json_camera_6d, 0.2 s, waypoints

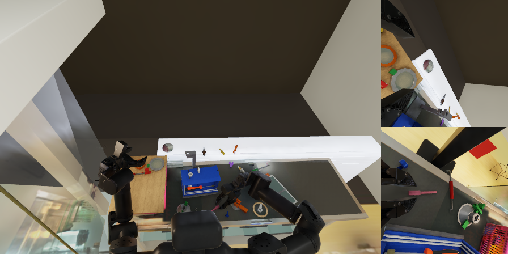R 174 471 1135, -47 77 43, -50 -64 59, 24. L -291 151 1103, 42 -18 89, 84 46 -30, 103. Camera 1179, 2 -68 -73
{"right": {"position": [0.174, 0.471, 1.135], "rotation": [-0.729, -0.065, -0.682, -0.495, -0.638, 0.590], "gripper": 0.024}, "left": {"position": [-0.291, 0.151, 1.103], "rotation": [0.353, -0.871, -0.341, 0.836, 0.457, -0.304], "gripper": 0.103}}

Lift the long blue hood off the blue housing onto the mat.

{"right": {"position": [0.195, 0.422, 1.112], "rotation": [-0.730, -0.061, -0.681, -0.494, -0.642, 0.587], "gripper": 0.025}, "left": {"position": [-0.201, 0.181, 1.077], "rotation": [0.553, -0.708, -0.438, 0.568, 0.706, -0.424], "gripper": 0.103}}
